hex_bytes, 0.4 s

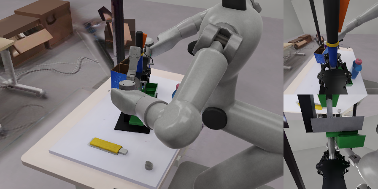R -11 685 1205, -17 13 -98, 99 0 -17, 24. L -11 656 1204, 16 18 97, 99 0 -16, 29. Camera 935, 0 54 84, 100 0 0

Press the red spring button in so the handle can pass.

84A80280B800800800CF776280181E7F7805802FFF
